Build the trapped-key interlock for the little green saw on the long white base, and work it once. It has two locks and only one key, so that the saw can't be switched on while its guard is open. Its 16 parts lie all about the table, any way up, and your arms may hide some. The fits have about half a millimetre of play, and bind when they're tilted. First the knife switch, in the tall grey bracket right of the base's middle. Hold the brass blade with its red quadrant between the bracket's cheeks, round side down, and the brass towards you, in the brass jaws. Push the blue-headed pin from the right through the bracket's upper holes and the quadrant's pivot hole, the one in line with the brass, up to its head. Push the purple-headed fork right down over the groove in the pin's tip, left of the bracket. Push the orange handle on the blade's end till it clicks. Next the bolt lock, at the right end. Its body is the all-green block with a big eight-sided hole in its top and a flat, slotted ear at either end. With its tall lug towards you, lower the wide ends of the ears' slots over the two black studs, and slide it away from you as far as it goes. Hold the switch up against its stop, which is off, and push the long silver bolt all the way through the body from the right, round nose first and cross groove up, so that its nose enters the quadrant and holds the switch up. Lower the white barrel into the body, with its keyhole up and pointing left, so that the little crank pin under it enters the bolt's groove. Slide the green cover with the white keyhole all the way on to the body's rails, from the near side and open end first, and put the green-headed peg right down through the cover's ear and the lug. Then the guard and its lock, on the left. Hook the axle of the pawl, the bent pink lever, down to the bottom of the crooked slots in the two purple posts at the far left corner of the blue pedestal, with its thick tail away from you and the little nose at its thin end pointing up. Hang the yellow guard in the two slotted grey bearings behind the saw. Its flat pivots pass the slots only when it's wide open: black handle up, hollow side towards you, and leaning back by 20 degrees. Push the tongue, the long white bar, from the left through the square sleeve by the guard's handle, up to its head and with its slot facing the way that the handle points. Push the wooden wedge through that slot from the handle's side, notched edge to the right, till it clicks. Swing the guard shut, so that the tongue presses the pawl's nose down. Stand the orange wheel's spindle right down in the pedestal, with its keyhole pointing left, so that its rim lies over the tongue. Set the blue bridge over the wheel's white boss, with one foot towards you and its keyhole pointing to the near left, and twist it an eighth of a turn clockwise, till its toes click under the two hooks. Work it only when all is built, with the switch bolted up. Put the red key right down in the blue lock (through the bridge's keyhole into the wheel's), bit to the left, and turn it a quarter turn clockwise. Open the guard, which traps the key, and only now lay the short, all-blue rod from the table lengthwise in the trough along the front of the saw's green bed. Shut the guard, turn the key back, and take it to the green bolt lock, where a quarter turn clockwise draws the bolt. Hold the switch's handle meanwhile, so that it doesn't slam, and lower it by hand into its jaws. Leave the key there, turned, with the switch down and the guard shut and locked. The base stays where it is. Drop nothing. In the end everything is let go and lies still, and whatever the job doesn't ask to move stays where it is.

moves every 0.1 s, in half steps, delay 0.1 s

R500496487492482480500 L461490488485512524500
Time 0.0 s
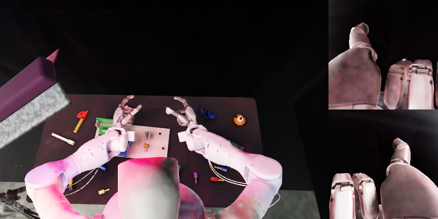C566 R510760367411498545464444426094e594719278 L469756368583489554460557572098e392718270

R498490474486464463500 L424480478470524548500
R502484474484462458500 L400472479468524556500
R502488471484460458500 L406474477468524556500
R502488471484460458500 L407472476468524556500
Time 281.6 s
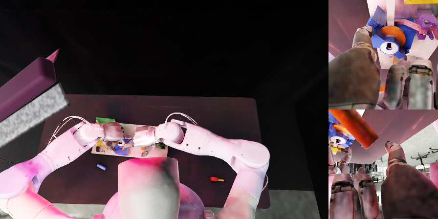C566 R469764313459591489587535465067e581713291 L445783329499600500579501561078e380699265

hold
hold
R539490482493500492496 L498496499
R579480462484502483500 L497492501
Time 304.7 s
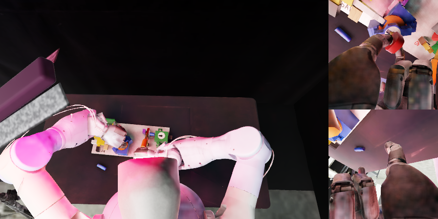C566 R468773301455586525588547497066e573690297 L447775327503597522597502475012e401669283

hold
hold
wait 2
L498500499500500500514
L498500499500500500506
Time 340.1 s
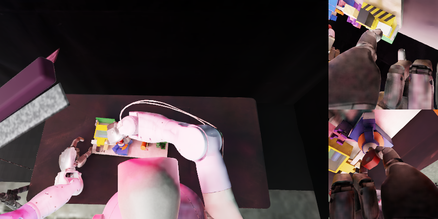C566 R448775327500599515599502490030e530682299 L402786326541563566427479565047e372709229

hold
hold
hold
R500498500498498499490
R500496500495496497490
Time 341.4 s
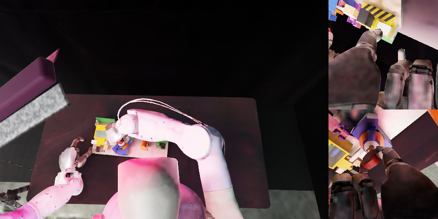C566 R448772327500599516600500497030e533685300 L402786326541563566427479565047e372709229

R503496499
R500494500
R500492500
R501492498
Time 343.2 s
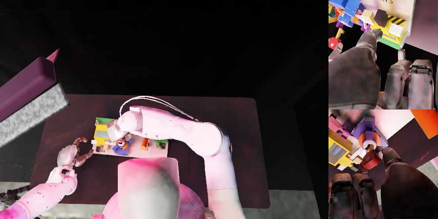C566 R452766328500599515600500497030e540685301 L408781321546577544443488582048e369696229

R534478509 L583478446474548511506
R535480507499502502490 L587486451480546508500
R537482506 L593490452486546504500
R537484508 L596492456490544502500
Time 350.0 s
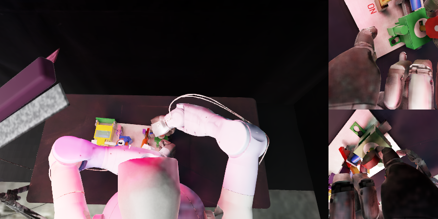C566 R498777338500598518600501496030e562674299 L496783319465575557591514538066e416700293

L484436428458538498490e460390490
L475432435462546500493e470380484
L459428467465548502488
L443430492467548503491
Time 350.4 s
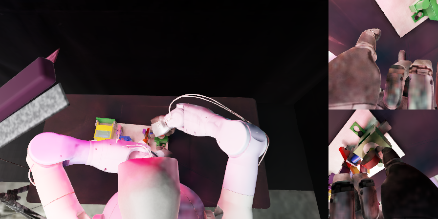C566 R498777338500598518600501496030e562674299 L492770304481590539598520503051e408681290

L441442534477530497489e469434465
L445454566482514491493e483448473
L461480586486494479500
L476506593487478468500
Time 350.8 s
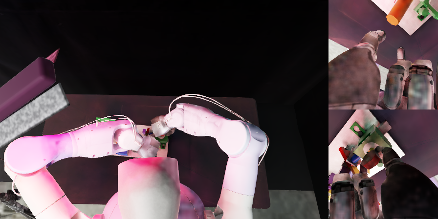C566 R498777338500598518600501496030e562674299 L481760313492596525598513482036e401670284

L486512552491484482500
L496504512e508490502
Le510482503
hold
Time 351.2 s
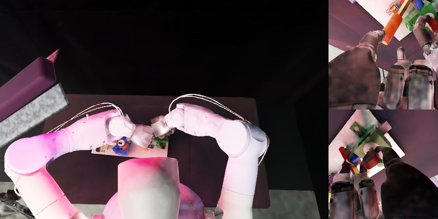C566 R498777338500598518600501496030e562674299 L478761322501598520600501490036e400673284

hold
hold
hold
hold
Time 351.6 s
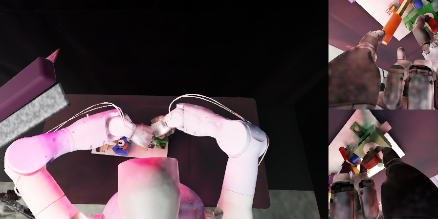C566 R498777338500598519600501496030e562674299 L479761322501598520600501490036e400672284

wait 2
L493518496
L488538493502500501500
L489542490e518490509
L495540488e527482512
L501520494
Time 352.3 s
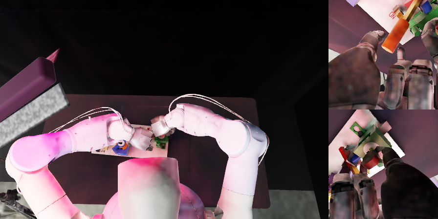C566 R498777338500598519600501496030e562674299 L476768321500598521600502490036e402672285

L502506496
L501502498500500500491
L500502496500500500491e522474505
L499502497500500500471e522474505
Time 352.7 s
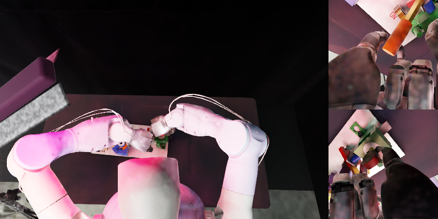C566 R498777338500598519600501496030e562674299 L477770320500598521600502490028e404671286

L502500501502502501475
L502500501500500500481
L500500500500500500481
L500500500500500500481
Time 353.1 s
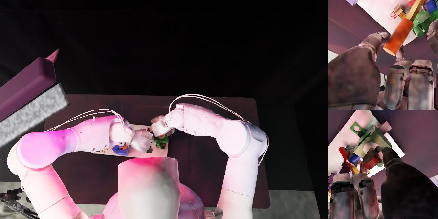C566 R498777338500598519600501496030e562674299 L477770320500598521599502490022e407668286

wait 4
L500496504496500500490
L501492507489498499490
L503496504493500501490
Le514490503
Le511490501
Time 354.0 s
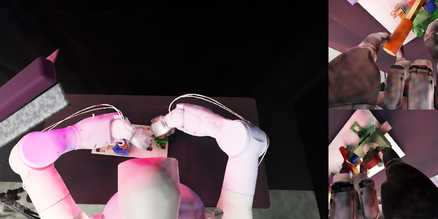C566 R498777338500598519600501496030e562674299 L477769321500599517599502490022e407668287

hold
hold
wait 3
R502500501497506501490
R502500501495512502490
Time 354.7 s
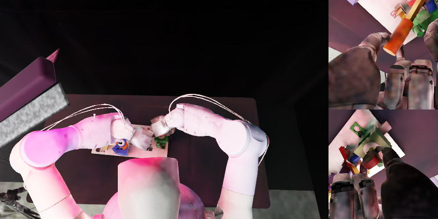C566 R498777338500598518600501496030e562674299 L477769320499599517599502490022e409667287

R502500501493526501490
R502500501490538502490
R503500499489552503490
R501500498486560504490
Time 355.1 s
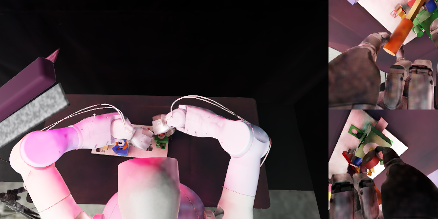C566 R499777338502599512596502472030e564675298 L477769320499599517599502490022e409667287

R502500496486566506490
R500500496486570509490
R500500496492570507490
R499500497497570505490
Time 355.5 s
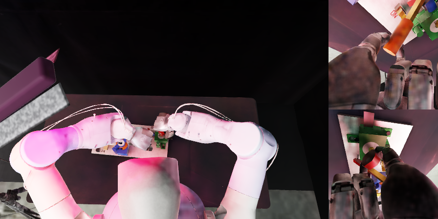C566 R499778338501600502570501429030e570675297 L477769320499599517599502490022e409667287

R497500496497568505490
R499500497496564507490e502506501
R499500497495556513490e504506500
R499500497496550520490
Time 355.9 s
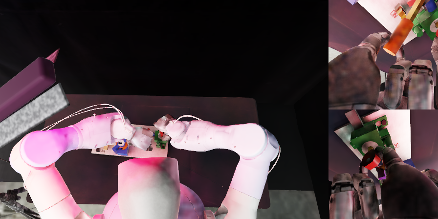C566 R498778337497600500528501404030e573677296 L477769320499599517599502490022e409667287

R498500499498544521490
R498500499500540518490
R498500499499522511490e489490503
Re487488502
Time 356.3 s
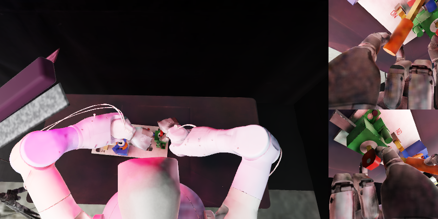C566 R498778337484599502497502400030e575680296 L477769320499599517599502490022e409667287

hold
hold
hold
L498504495505500498490
L498510490510500498490
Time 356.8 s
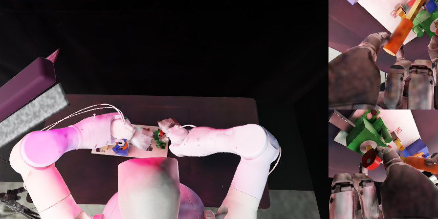C566 R498778337483599502496501400030e574679296 L477769320500598518599502490022e409667287

L498516487507500499490
L497520485504500500490e511490501
L497528480504500500490e515492506
L497532480504500500490
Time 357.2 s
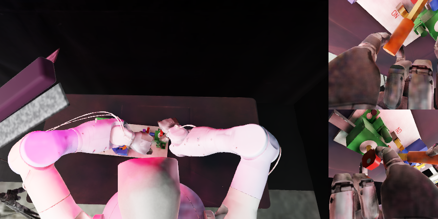C566 R498778337483599502496501400030e574679296 L477773318501597523600502490022e409667287

L496534482504500500490
L495534484504500500490
L496532486504500500490
L497530489504500500490e519502510
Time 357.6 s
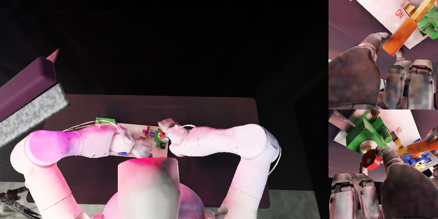C566 R498778337483599502496501400030e574679296 L476779314501596527600501490022e409669288

L499518493e520496509
L499506497
hold
hold
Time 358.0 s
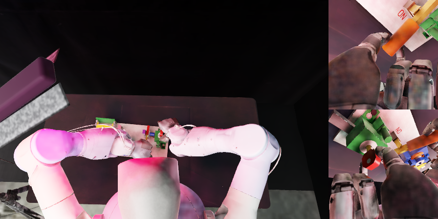C566 R498778337483599502496501400030e574679296 L476782313501596528600501490022e412669289

L499504497
L499506497
L499508497
L499508497502500501490e521492507
L498508499e526488507
L499508497503500499490
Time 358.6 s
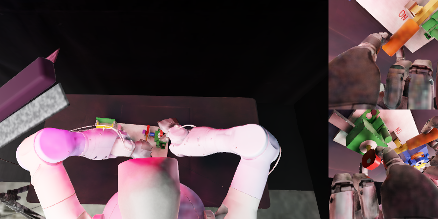C566 R498778337483598502496501400030e574679296 L476784313501596529600502490022e414669290

L499508497
L498508499e520494506
L498508499e526492507
L501508498502500501490
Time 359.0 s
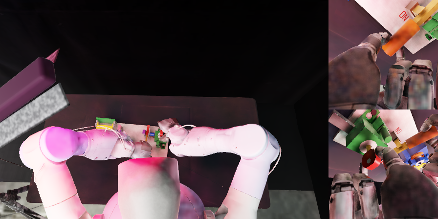C566 R498778337483598502496501400030e574679296 L476785313502595530600501491022e417668291

L501508498
L498508499502500501490
L498508499e522494505
L498508499502500501490e528492506
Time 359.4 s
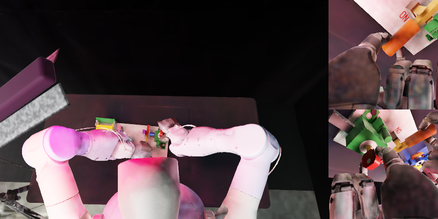C566 R498778337483598502496501400030e574679296 L476787313502595531600501491022e419668292

L498508499
L499508497503502499490
L499510497
L499508497e527496505
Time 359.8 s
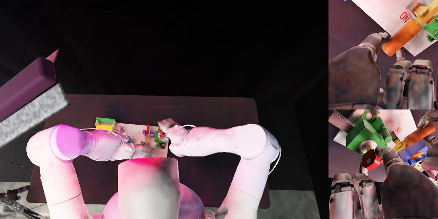C566 R498778337483598502496501400030e574679296 L476788313502594533600501490022e422668293

L499508497502500501490e533492506
L498506499
hold
hold
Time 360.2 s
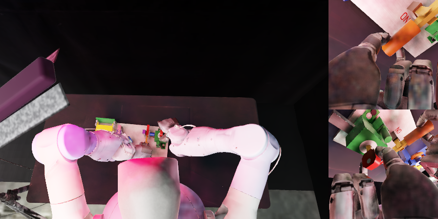C566 R498778337483598502496501400030e573679296 L476789313502594534600501490022e426667293

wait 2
R500500500501500498514 L499502497500500500514
R500500500501500498507 L499502497500500500507
R500500500500500500506 L498500499499500502507
hold
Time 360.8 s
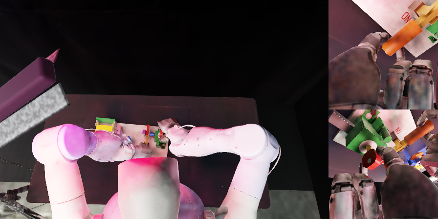C566 R498778337483599502496501400033e573679296 L476790312502594533599502490026e426667293

hold
hold
R503500499500500500513 L501498503500500500513
R504500500500500500513 L501498503500500500513
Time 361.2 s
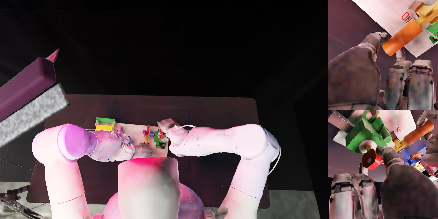C566 R498778337483599502496501400036e573678296 L476789312501594533599502490028e426667293

R504500500500500500507e478474502 L501498503500500500507
Re471468503 L499498502
Le513494500
Le515494501
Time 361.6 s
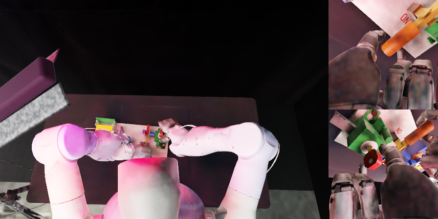C566 R499778337483599502496501400044e570675296 L475789313501594534600502490037e426667293

hold
hold
hold
hold
